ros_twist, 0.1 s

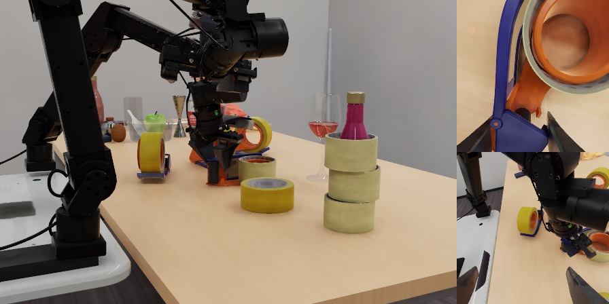R 243 -147 239, 3 92 -39, 97 -11 -19, 87. L 352 0 45, 24 8 -97, 28 -96 -1, 46. Camera -103 -1048 288, 41 89 -18, 91 -42 0

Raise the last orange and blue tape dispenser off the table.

right_twist: {linear: {x: 0.000, y: 0.000, z: 0.000}, angular: {x: 0.00, y: 0.00, z: 0.00}}
right_gripper: {position: 0.088}
left_twist: {linear: {x: -0.002, y: -0.001, z: 0.095}, angular: {x: 0.00, y: 0.00, z: 0.00}}
left_gripper: {position: 0.000}
